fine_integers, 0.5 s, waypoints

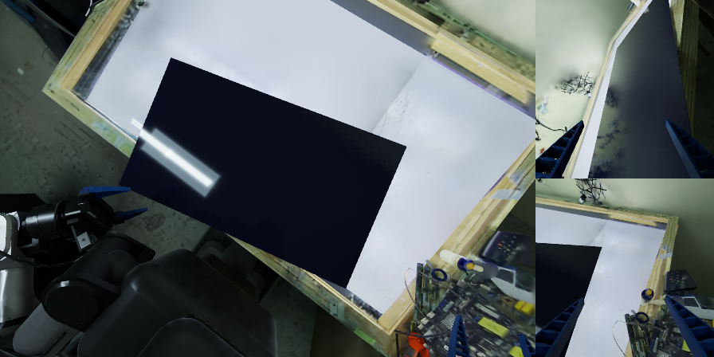R 341 -417 257, 75 30 -59, 37 -93 -1, 101. L 63 336 124, 74 -63 -26, -51 -26 -82, 101. Camera 351 18 714, -5 10 -99, 58 -80 -11
34058,-41725,25667,-26099,-4850,-13150,10100,6260,33630,12365,-15352,17872,-17789,10100

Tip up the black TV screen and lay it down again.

34058,-41725,25667,-26099,-4850,-13151,10100,2362,30333,7195,-11502,17479,-17106,10100
